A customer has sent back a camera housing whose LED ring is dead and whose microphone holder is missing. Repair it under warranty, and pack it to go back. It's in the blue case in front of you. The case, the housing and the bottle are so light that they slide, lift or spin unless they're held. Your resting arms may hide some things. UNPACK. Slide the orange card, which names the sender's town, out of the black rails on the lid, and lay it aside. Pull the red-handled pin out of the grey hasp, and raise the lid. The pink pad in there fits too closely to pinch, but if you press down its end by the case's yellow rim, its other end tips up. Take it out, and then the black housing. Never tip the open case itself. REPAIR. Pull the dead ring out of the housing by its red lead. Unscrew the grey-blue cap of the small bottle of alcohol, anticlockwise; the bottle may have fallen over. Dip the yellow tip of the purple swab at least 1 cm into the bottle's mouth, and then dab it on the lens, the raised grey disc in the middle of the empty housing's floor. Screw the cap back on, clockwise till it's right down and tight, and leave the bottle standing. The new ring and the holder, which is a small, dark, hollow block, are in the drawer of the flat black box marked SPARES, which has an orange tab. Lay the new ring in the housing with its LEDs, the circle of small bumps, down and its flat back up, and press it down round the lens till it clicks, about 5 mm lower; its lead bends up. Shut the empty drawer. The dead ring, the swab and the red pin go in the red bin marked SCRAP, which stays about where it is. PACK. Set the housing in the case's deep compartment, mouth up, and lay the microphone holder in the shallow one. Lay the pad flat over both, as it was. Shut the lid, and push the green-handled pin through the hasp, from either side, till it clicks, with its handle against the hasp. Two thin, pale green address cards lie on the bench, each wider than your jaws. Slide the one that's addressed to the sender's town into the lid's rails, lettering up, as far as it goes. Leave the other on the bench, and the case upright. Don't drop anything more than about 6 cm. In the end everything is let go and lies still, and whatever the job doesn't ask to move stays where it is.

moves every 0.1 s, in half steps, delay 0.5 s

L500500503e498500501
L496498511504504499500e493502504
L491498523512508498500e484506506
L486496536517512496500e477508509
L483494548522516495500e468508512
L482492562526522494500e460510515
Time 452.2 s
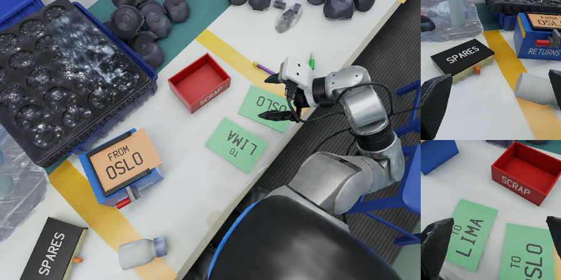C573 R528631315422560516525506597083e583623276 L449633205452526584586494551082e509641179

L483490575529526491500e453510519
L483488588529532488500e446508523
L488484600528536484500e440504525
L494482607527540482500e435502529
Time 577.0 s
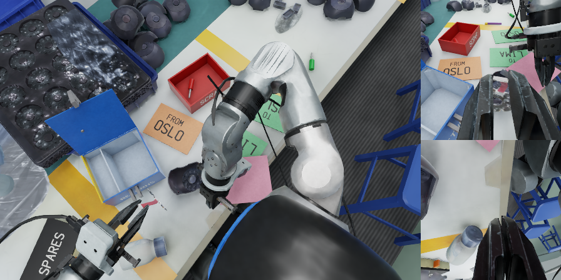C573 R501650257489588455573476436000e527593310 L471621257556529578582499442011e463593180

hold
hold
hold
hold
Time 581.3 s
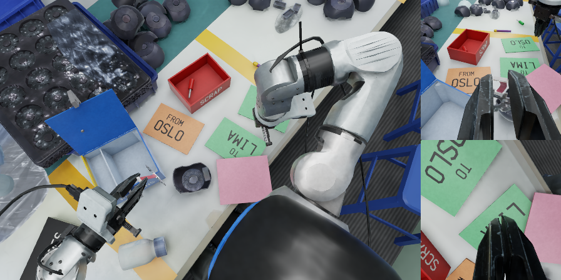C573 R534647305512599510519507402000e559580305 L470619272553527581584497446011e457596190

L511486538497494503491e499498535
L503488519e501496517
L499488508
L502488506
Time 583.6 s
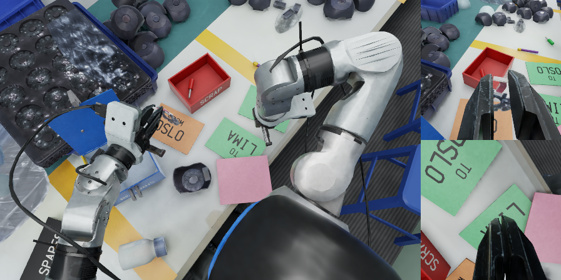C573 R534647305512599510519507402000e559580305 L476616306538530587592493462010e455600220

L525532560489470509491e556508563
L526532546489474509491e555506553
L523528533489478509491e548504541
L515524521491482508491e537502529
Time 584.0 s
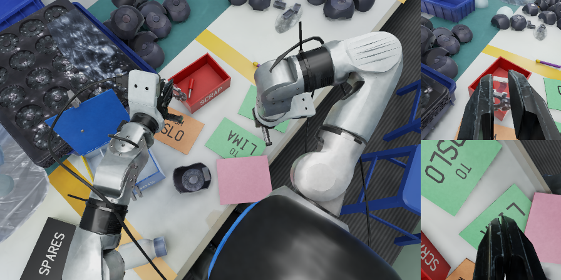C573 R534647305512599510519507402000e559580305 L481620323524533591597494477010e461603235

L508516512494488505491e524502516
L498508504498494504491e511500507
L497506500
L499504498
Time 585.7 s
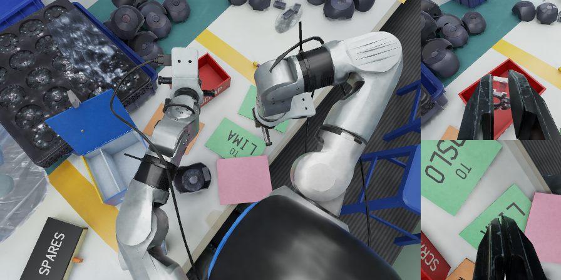C573 R534647305512599510519507402000e559580305 L489627334503542591600500497010e474604248

L501536502
L505534506
L512532511
L510532515
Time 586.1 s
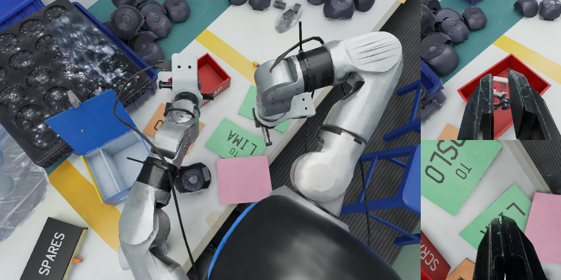C573 R534647305512599510519507402000e559580305 L489632334503542591600500497010e475607248

L510532515
L507534515
L508534512
L502528509
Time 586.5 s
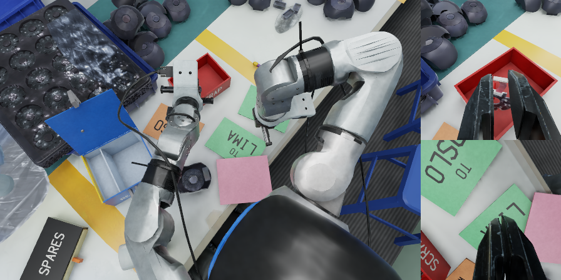C573 R534647305512599510519507402000e559580305 L489638335502542591600500498010e477610249

L501524504
L501516502496502501521
L500512497496502501521
L505510496496502501514
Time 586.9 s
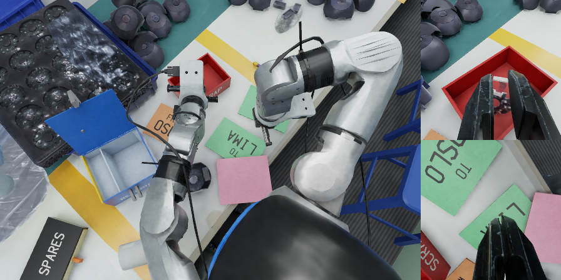C573 R534647305512599510519507402000e559580305 L492642338503541591600499497010e483612251

L509508498
L506508498
L503506497
L504504499
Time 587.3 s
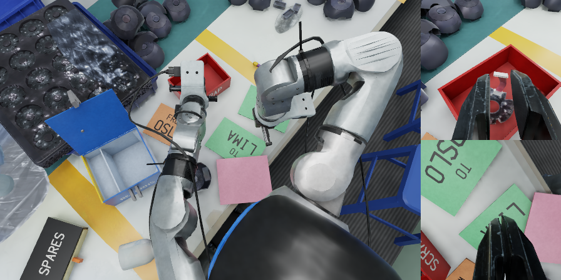C573 R534647305512599510519507402000e559580305 L491644339502541591600499498028e486612252

L505492493
L500482487
L504472483
L507468484
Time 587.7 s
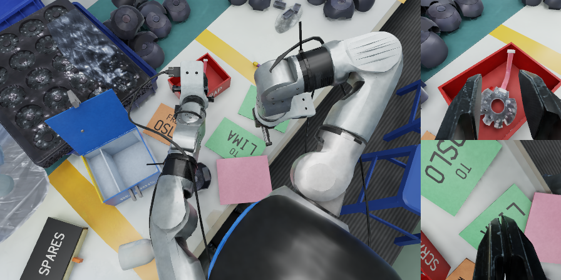C573 R534647305512599510519507402000e559580305 L491645338502542591600499498029e485612252

L509466482
L509466482
L506464482
L504472489
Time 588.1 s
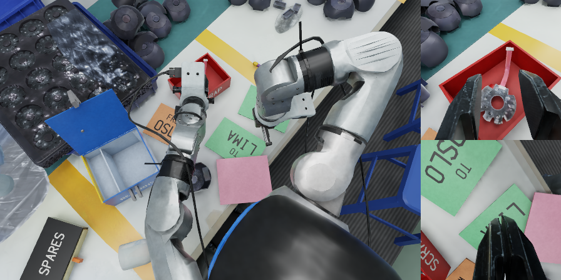C573 R534647305512599510519507402000e559580305 L492644337503543590600501497029e483612251

L502472487503500497540
L501470486503498497540
L500464482503498497538
L504468483502500496518
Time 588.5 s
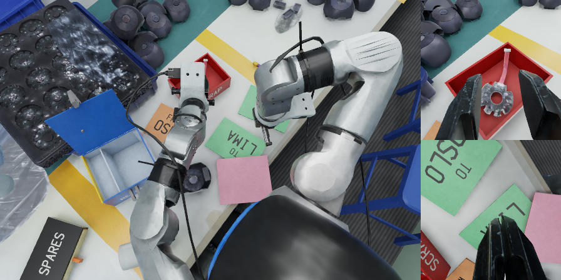C573 R534647305512599510519507402000e559580305 L492638333503543590600501496029e477610249

L502476490502500496507
L502484499
L498488501
L497488503
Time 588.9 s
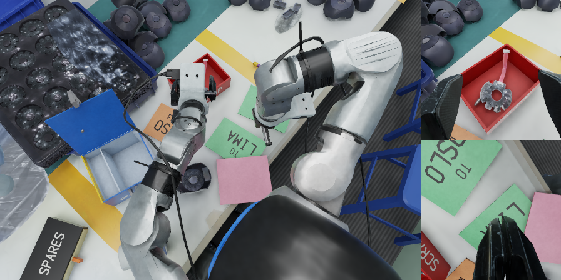C573 R534647305512599510519507402000e559580305 L492636331502543590600502497069e474609247

L497488503
L497488503
L498490501
L497494500
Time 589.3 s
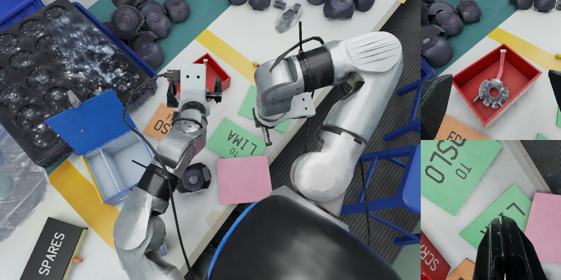C573 R534647305512599510519507402000e559580305 L493634329503544590600501496082e472609246

hold
hold
hold
hold
L499498498501502502500e499500498
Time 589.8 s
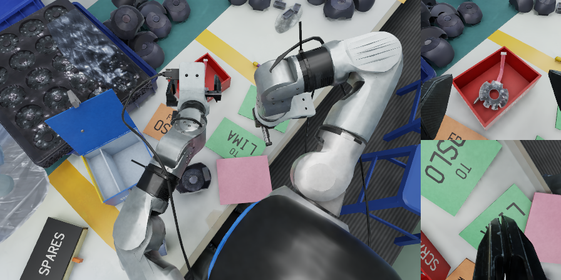C573 R534647305512599510519507402000e559580305 L492632329503543590600500497082e472608246

L495496497504506507500e492498494
L492492494504514515500e485492489
L487488488507520523500e477486483
L485490479506528532500e469482476
L484494469504534539500e466478469
L482502457501540544500e463474463
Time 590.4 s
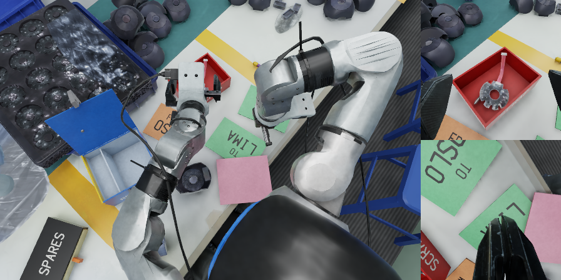C573 R534647305512599510519507402000e559580305 L492632329503542591600500496082e471608245

L479510444493544548500e461470454
L476522429487546550500e462466449
L473534413479548552500e464464442
L464546396470548552500e468462435
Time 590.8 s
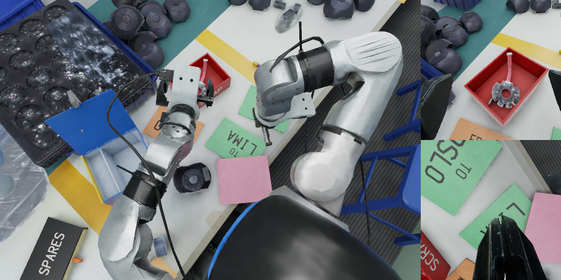C573 R534647305512599510519507402000e559580305 L488629326509540591598514485082e467605242

L460552382463546552500e473464431
L453556367458542549500e479464426
L451556356452536546500e485466424
L447554345447530543500e494468421
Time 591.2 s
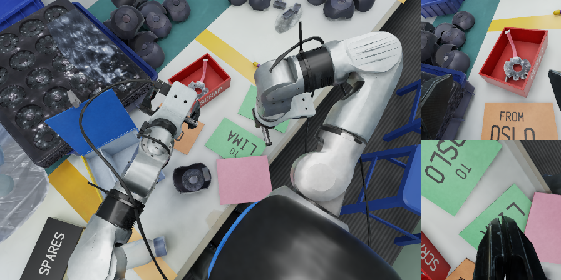C573 R534647305512599510519507402000e559580305 L482631316519548586583538460082e460600233

L451550340443526538500e499474422
L451544337442520534500e505478425
L456536340445516528500e509482427
L466528348448512523500e514486430
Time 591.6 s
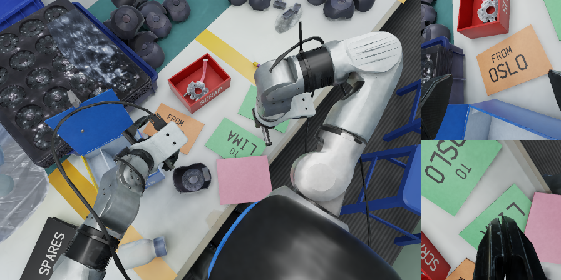C573 R534647305512599510519507402000e559580305 L473638294521571567556547432082e455593220

L476522360453508519500e516492439
L484516377456506516500e517496449
L490512396462504511500e516498457
L493508414468502509500e513500466
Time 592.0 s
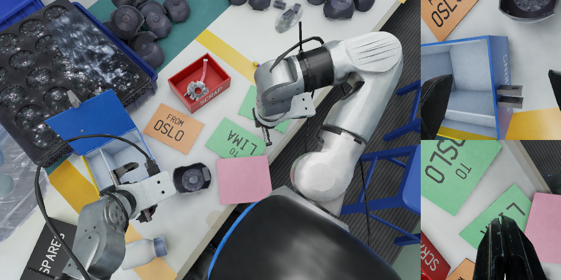C573 R534647305512599510519507402000e559580305 L464645266511592537536532412082e455587205

L496506433475500505500e512502474
L499508456484500503500e507502484
L499508477490500501500e502502493
L500508487494500500500
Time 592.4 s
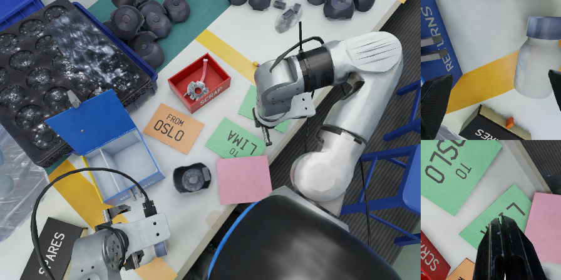C573 R534647305512599510519507402000e559580305 L460646243501599512529511405082e458585194

L498506491
L499506493
L499508493
L499508493
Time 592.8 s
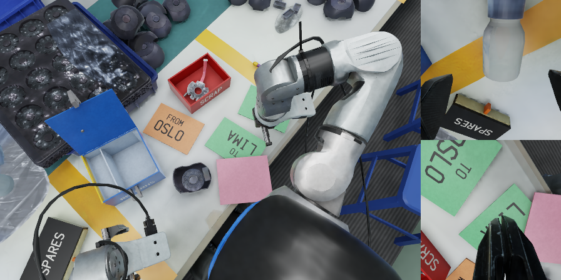C573 R534647305512599510519507402000e559580305 L459646233497600501528502404082e460585189

L500506494
L500504494
L499504496
hold
hold
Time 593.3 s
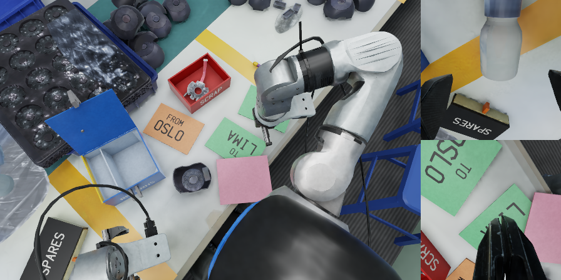C573 R534647305512599510519507402000e559580305 L459646233497600500528501404082e460585189

hold
hold
L500512500
L500524500
